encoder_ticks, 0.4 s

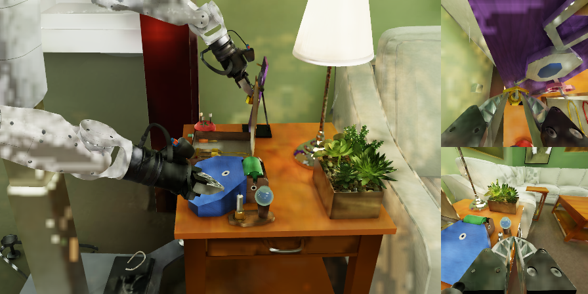R joints -67 -27 20 -101 61 -7 -24, 497 -193 136, 84 26 -47, 29 -96 -1, 7. L joints 47 -38 -36 -67 -77 44 12, 590 393 139, 53 1 -85, 2 -100 0, 24. Camera 527 -976 681, -2 87 -49, 100 3 0
1283,1739,2281,900,2746,1973,1777,7,2582,1613,1635,1289,1177,2548,2183,24

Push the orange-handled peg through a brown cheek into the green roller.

1283,1739,2281,900,2746,1973,1777,7,2584,1622,1631,1272,1167,2555,2195,23
